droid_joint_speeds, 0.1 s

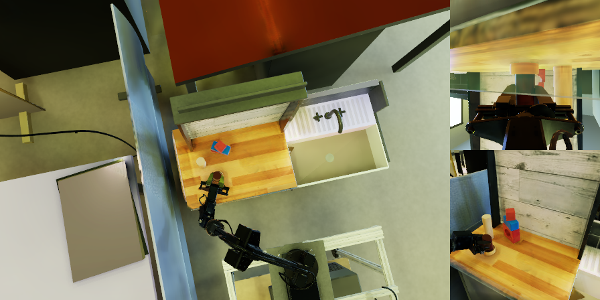R joints 57 45 19 -90 67 154, 315 211 45, 87 -36 -34, 38 92 1, 27. Camera 230 201 1220, 15 -3 -99, -16 -99 0

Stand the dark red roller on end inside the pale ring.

[0.00, -0.04, 0.03, -0.02, -0.02, 0.07, 0.73]
